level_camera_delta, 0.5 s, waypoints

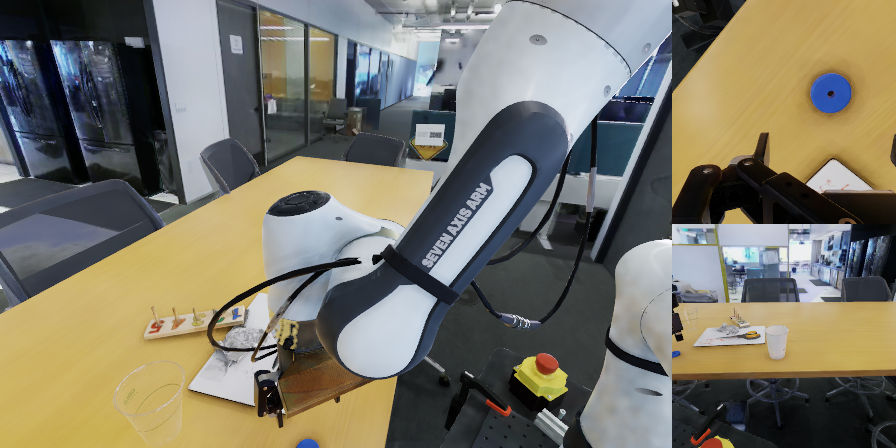R -25 473 336, 3 100 1, -90 3 -43, 87. Camera 547, 1 42 91, 100 -3 0

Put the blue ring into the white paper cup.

R503539475499488503501
